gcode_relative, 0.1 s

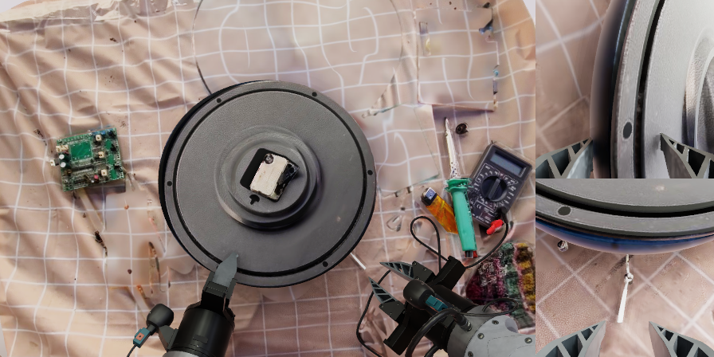R 251 -157 47, 41 49 -77, 77 -64 0, 25. L 261 51 53, 72 -26 -65, 61 -20 76, 38. Camera 302 -5 741, 13 1 -99, 0 -100 -1

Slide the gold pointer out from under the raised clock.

T1 G91 G1 X0.0 Y0.0 Z0.0 A0.0 B0.0 C0.0 S24.0
T2 G91 G1 X0.9 Y-0.4 Z5.0 A0.3 B0.9 C0.1 S9.9
